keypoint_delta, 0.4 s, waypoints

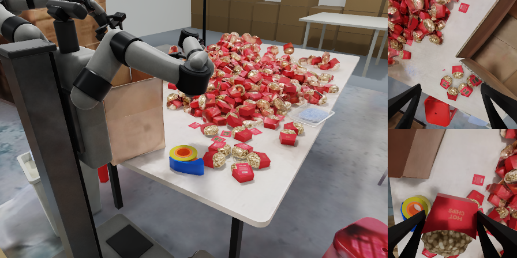R -27 426 1130, -23 95 18, 53 -3 85, 74. L -350 295 1339, 44 88 16, -28 30 -91, 89. Camera 705, 0 49 87, 100 0 0

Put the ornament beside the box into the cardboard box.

R421385490511495526466502458 L534494532421509489499529451
